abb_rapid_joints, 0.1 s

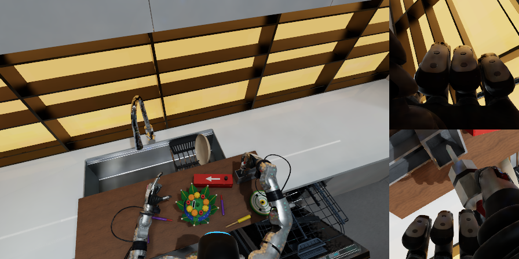R joints -76 -51 42 30 -2 27 51, 431 -165 159, -4 59 -81, -99 7 10, 24, tips 13 -88 144, 10 -122 142, 12 -90 92, 28 -90 92, 44 -95 87. L joints 3 47 2 1 -14 -28 2, 325 204 148, 45 -88 -16, 77 30 56, 91, tips -19 57 138, -21 174 125, 0 97 84, 14 99 85, 28 102 82. Camera -56 61 1038, 63 1 -78, 1 -100 -1
T_ROB_R: MoveAbsJ [-75.8,-51.5,41.7,30.3,-1.8,26.7,50.8], vmax, fine, tool0;
T_ROB_R: g_MoveTo 23.7;
T_ROB_R: Set_thumb [12.8,-87.6,143.8];
T_ROB_R: Set_index [10.4,-122.4,141.7];
T_ROB_R: Set_middle [11.7,-90.4,92.2];
T_ROB_R: Set_ring [28.1,-90.2,92.3];
T_ROB_R: Set_little [43.8,-94.5,87.3];
T_ROB_L: MoveAbsJ [2.5,47.2,2.1,0.6,-14.5,-28.2,2.0], vmax, fine, tool0;
T_ROB_L: g_MoveTo 91.0;
T_ROB_L: Set_thumb [-18.7,56.8,138.1];
T_ROB_L: Set_index [-21.3,174.5,125.5];
T_ROB_L: Set_middle [0.2,97.0,84.1];
T_ROB_L: Set_ring [13.6,98.6,84.7];
T_ROB_L: Set_little [28.4,101.7,81.8];

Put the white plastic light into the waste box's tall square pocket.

T_ROB_R: MoveAbsJ [-74.6,-51.2,41.7,30.0,-1.6,26.8,49.9], vmax, fine, tool0;
T_ROB_R: g_MoveTo 0.0;
T_ROB_R: Set_thumb [12.8,-87.5,143.9];
T_ROB_R: Set_index [10.4,-122.3,141.7];
